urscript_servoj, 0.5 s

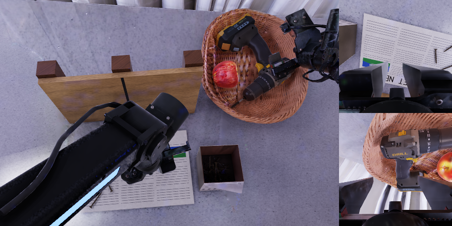R joints -9 128 98 -21 -10 -31, 570 -313 128, 63 9 -77, -36 91 -19, 83. L joints -37 111 78 -54 1 -54, 285 31 108, 2 -3 -100, -29 96 -3, 25. Camera 143 0 709, 42 -1 -91, -1 -100 1
servoj([-0.1645, 2.2260, 1.7035, -0.3713, -0.1737, -0.5474]) # right
rq_move(2) # right
servoj([-0.6510, 1.9334, 1.3541, -0.9475, 0.0240, -0.9391]) # left
rq_move(179) # left

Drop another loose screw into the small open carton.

rq_move(0) # right
servoj([-0.3950, 1.8836, 0.9787, -0.6735, 0.0173, -0.9073]) # left
rq_move(177) # left
